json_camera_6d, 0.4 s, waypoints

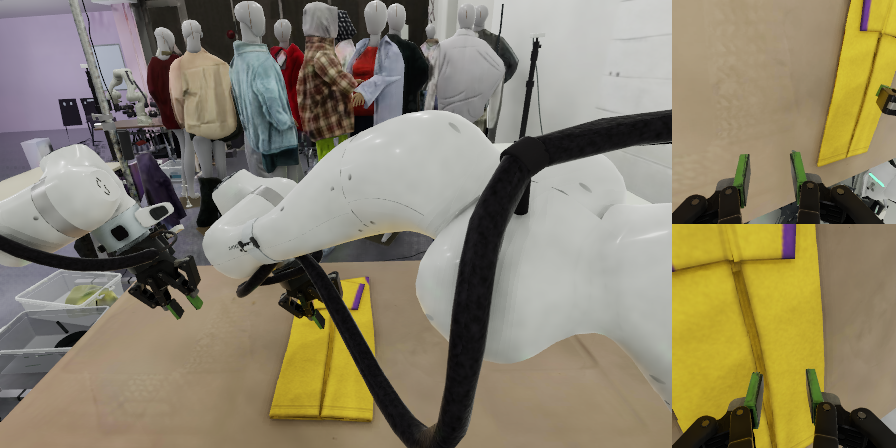R -12 194 771, 51 78 35, 85 -41 -33, 36. L -291 164 734, 46 81 35, 89 -43 -17, 35. Camera 567, -6 -90 -42
{"right": {"position": [-0.012, 0.194, 0.771], "rotation": [0.114, -0.470, 0.875, 0.850, -0.410, -0.331], "gripper": 0.036}, "left": {"position": [-0.291, 0.164, 0.734], "rotation": [-0.015, -0.389, 0.921, 0.886, -0.431, -0.168], "gripper": 0.035}}

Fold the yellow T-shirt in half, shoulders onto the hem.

{"right": {"position": [0.016, 0.133, 0.837], "rotation": [0.511, -0.485, 0.710, 0.816, 0.016, -0.577], "gripper": 0.035}, "left": {"position": [-0.213, 0.138, 0.815], "rotation": [-0.341, -0.239, 0.909, 0.851, -0.488, 0.191], "gripper": 0.035}}
